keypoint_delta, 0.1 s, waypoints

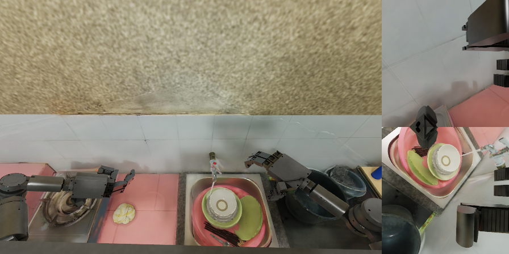R 289 673 352, -18 98 5, 13 8 -99, 123, tips -60 -29 152, -102 -169 146, -78 -189 142, -6 -90 64. L -371 692 399, -29 46 84, 95 7 29, 129, tips -62 47 147, -95 192 126, -74 219 119, -11 105 32. Base. Head 0 45. Camera 946, -1 72 70, 100 1 0

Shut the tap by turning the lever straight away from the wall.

R500500501497499503499500495t500500500i500499500m499499500r500500500 L500500500500501500500500500t500500500 B512500500
